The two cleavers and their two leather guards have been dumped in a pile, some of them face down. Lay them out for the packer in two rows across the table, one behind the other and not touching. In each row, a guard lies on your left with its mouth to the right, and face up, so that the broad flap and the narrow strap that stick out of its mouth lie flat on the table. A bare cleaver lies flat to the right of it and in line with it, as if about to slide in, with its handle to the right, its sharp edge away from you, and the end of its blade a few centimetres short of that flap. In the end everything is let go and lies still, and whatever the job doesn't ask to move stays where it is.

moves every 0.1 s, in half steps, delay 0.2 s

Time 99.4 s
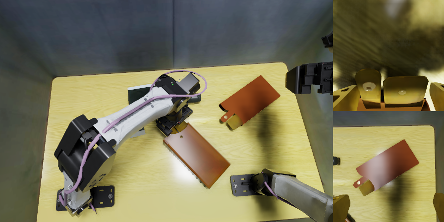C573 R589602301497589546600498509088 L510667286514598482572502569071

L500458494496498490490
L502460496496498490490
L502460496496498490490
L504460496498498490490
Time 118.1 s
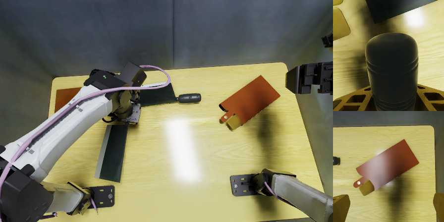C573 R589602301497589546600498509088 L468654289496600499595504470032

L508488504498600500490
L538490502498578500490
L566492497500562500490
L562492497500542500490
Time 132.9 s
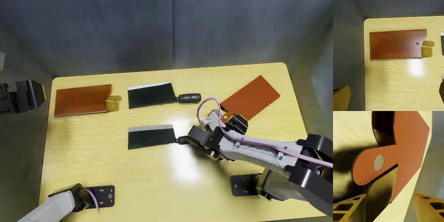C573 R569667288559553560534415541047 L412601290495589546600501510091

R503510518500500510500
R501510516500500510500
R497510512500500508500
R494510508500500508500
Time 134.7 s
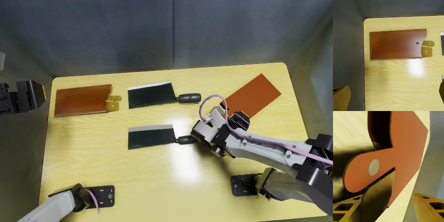C573 R571667291559553561534415541043 L412601290495589546600500510091

R500470508500502508487
R503446512502502506483
R505430516500500504489
R509412524500500504486
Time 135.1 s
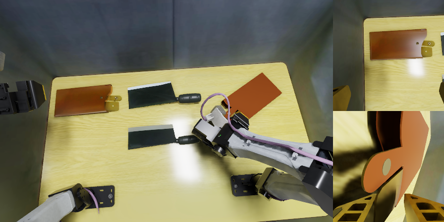C573 R572664291558554561536416541022 L412601290495589546600500510091

R515402527500500502492
R515390525498498500494
R515384521496496498500
R507376514494494498494
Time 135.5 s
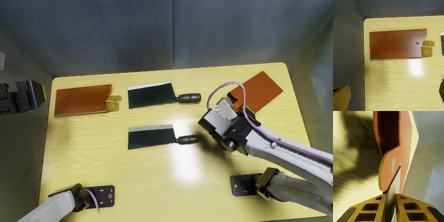C573 R574650295558555561539416538006 L412601290495589546600500510091

R502372508494494498500
R480374505492492502500
R468378502490490506500
R442386505489484514500
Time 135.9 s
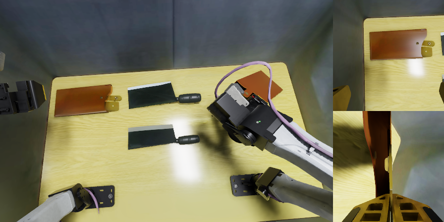C573 R574631298556555561539417539002 L412601290495589546600500510091

R420402506487480517499
R410430504485478519499
R412448500485478519499
R416458496485478521499
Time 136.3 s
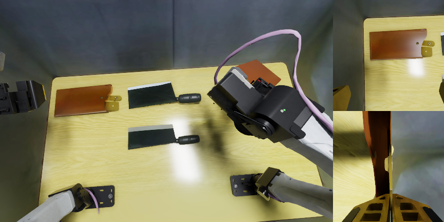C573 R563613300546562564543422545002 L412601290495589546600500510091

R440470497489484516499
R434472497491484520499
R424472496491482522499
R406464498491480526499
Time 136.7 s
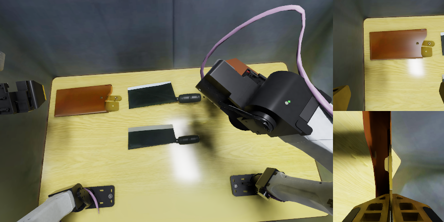C573 R553608300536569563544428554002 L412601290495589546600500510091

R424472498495484522499
R424476494495484524499
R420478492493482524499
R400470493493478530499
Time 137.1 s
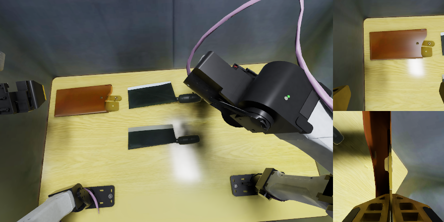C573 R542605299525575562545435561002 L412601290495589546600500510091

R420476496495482526499
R420480492493482526499
R412480488493480528499
R394476487493478532499
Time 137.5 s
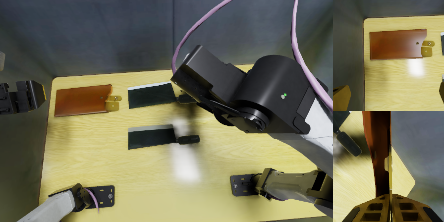C573 R532602298513579560546442567002 L412601290495589546600500510091

R387478485492476534499
R389480485492476534499
R418484490492504542499
R442484495494532552499
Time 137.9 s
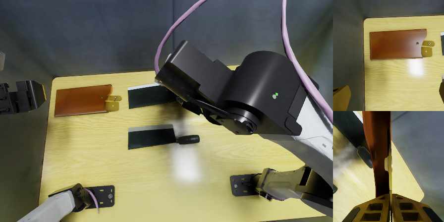C573 R519600296499583556544450574002 L412601290495589546600500510091

R460484500493570570499
R468482502492596584499
R470480505490614594499
R470480505489622600499
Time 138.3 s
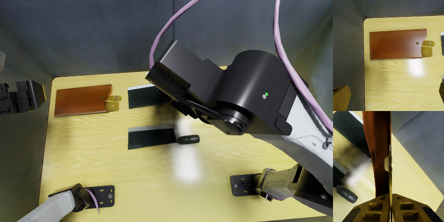C573 R515601295495584554570465562002 L412601290495589546600500510091

R470480505489628602499
R472480507489630604499
R472480507492616594499
R472480507494602584499
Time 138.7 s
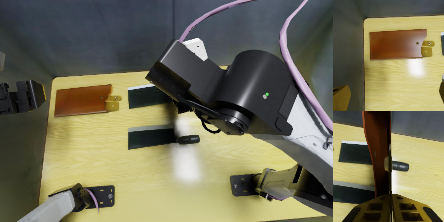C573 R515601295495585553600501509002 L412601290495589546600500510091

R444482499493562570499
R416482492493530558499
R391484483494502552499
R375488478492490548499
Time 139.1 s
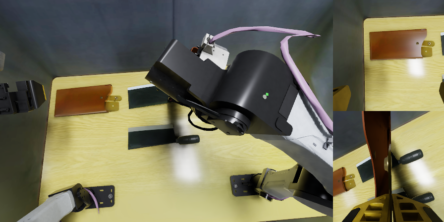C573 R512600294492585552591527470002 L412601290495589546600500510091

R371488478492482546499
R400482487496486538499
R401482485498486538499
R397482481498484540499
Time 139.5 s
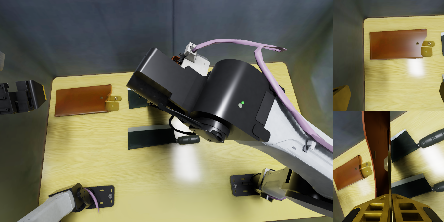C573 R499603290478586546589537473002 L412601290495589546600500510091

R381488474496480544499
R399492481496482536499
R397498479494482536499
R391498475494482538499
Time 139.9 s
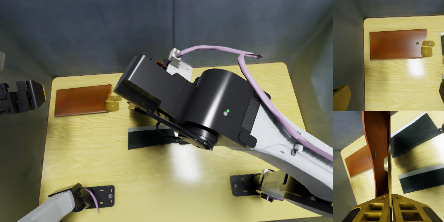C573 R488604286465584540586547478002 L412601290495589546600500510091

R379502468494478540499
R395494473496482536499
R395496473496482538499
R393496471496482540499
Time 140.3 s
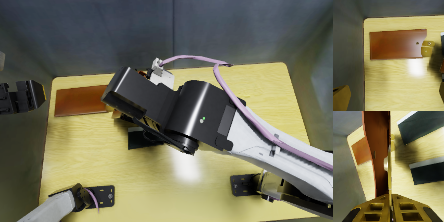C573 R479608282456583534583552481002 L412601290495589546600500510091

R384500465494480542499
R399486471496482540499
R397490469496482540499
R398494465496482540499
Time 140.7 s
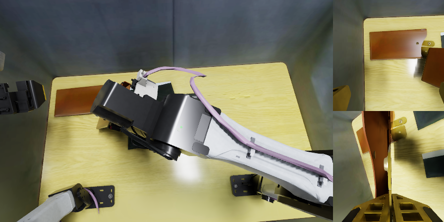C573 R469613278447580527580558485002 L412601290495589546600500510091

R388502459494480542499
R404494465496482538499
R406498464496484538499
R408500464496484540499
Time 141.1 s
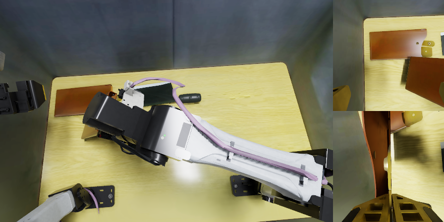C573 R460619273440577520576563487002 L412601290495589546600500510091

R406502462496484542499
R412510464496484538499
R423506470498486536499
R433496479500490534499
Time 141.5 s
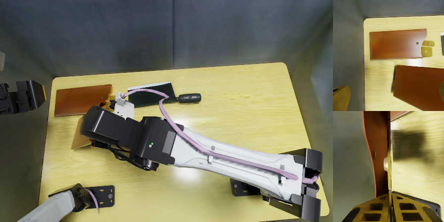C573 R453627268434574515573568489002 L412601290495589546600500510091

R439490483500492532499
R447488483501492528499
R453490486499492524499
R459490486499492522499
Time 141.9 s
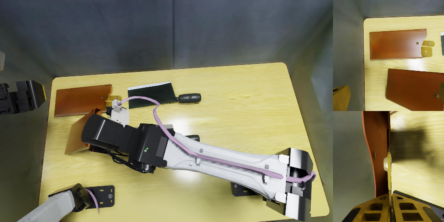C573 R450631266429569513569572490002 L412601290495589546600500510091

R461494488499492520499
R465498486499492518499
R467500486499494516499
R467504486499494516499
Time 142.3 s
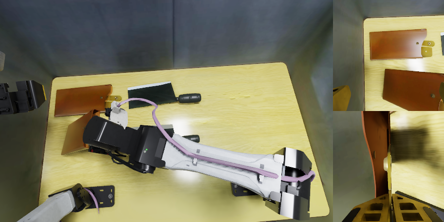C573 R448632266427567513567574490002 L412601290495589546600500510091

R469502487499494514499
R471498487499494514499
R473496487499494512499
R473496487499494512499
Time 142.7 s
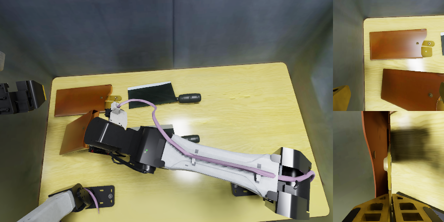C573 R448633266426566513565575491002 L412601290495589546600500510091

R475496487500494510499
R475496487500494510499
R475496487500494510499
R475496487500494510499
R475496487499494512499
R476494489500494510499
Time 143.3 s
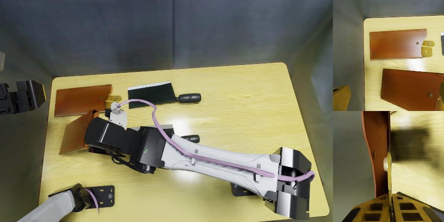C573 R447633266426566513565575491002 L412601290495589546600500510091

R482492491500494510499
R486490495498496508499
R486490495498496508499
R486490495500496508499
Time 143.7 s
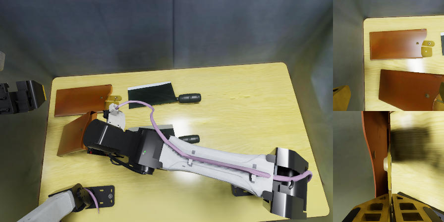C573 R446634265425565513564576491002 L412601290495589546600500510091

R488490495500496506499
R488490495500496506499
R488490495500496506499
R488490495500496506499
R488490495500496506499
R488490495500496506499
R488490495500496506499
R490490498500498506499
R492488498
R494488498
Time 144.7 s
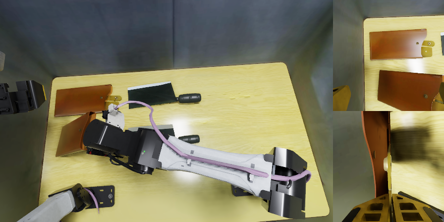C573 R445634265424564511563577492002 L412601290495589546600500510091

R494488500
R496488500
R494488500
R496488500
R496488500
R496488498
R494488498
R496496498
R496506498
R498520498
R502530498500500506499
R510542498500500504514
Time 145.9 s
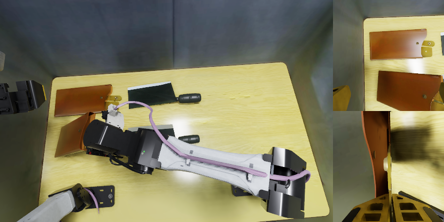C573 R445635265423563511562578492002 L412601290495589546600500510091

R518550497500500500505
R524558499
R518546503
R520558505502502504505
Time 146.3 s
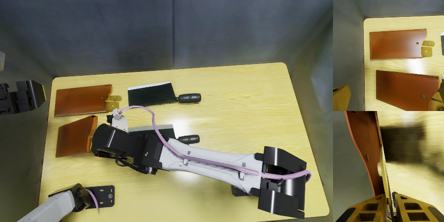C573 R447643263423563509562578492005 L412601290495589546600500510091

R526576505500502498506
R520558507
R504540510502502504509
R497528512504502508508
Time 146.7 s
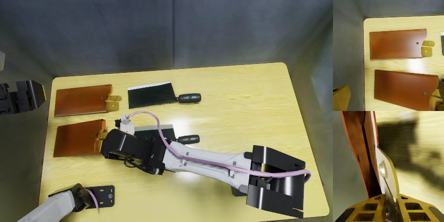C573 R450656262424565509564576492011 L412602290495589546600500510091

R499534512504502506505
R499534512
R497514514504504506500
R495504514504504508510
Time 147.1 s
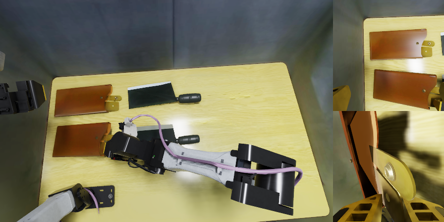C573 R451663262424565508564576492019 L412602290495589546600500510091

R495502514504504508510
R497506514504504506505
R499512514
R499512514
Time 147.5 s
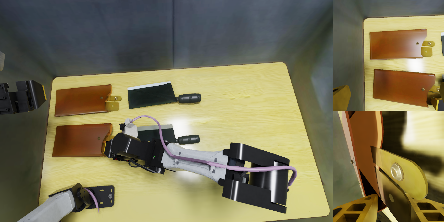C573 R450665262423563508563577492028 L412602290495589546600500510091

R499510514
R499506514
R499500514
R499496514
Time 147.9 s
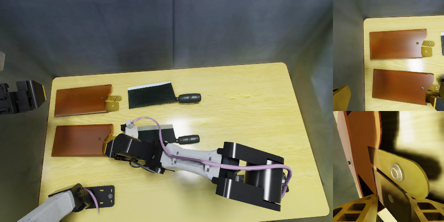C573 R450669262423564508563577492028 L412602290495589546600500510091

R499492514
R501492512
R501494512
R501494512
